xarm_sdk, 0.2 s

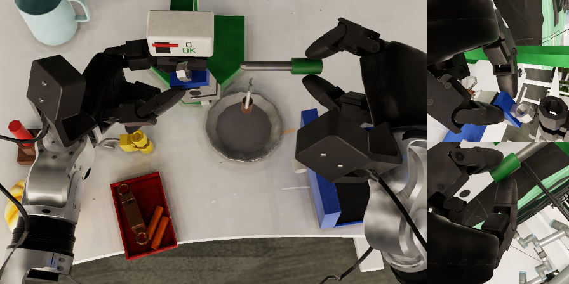R 314 -101 267, 60 52 -61, 78 -21 59, 16, tips 4 72 129, 2 96 125, -44 44 62. L 342 44 227, -21 -98 0, -98 21 0, 17, tips 17 -70 128, 17 -90 131, -33 -36 59. Camera 65 55 777, 34 -6 -94, -18 -98 0
right.set_servo_cartesian([314.0, -100.9, 267.1, 135.9, -31.9, 102.4])
right.set_gripper_position(133)
right.move_thumb(4.1, 72.2, 129.1)
right.move_index(2.3, 96.3, 124.8)
right.move_middle(-43.6, 44.4, 62.1)
left.set_servo_cartesian([341.8, 43.7, 227.0, 77.0, -89.9, 1.0])
left.set_gripper_position(144)
left.move_thumb(17.4, -70.0, 128.0)
left.move_index(16.6, -90.3, 131.0)
left.move_middle(-32.7, -36.3, 58.9)

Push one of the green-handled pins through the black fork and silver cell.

right.set_servo_cartesian([316.5, -88.0, 270.9, 135.0, -31.8, 102.9])
right.set_gripper_position(0)
right.move_index(2.3, 96.4, 124.8)
right.move_middle(-43.6, 44.4, 62.0)
left.set_servo_cartesian([341.7, 43.5, 227.0, 104.9, -90.0, -26.9])
left.set_gripper_position(0)
left.move_index(16.6, -90.4, 131.0)
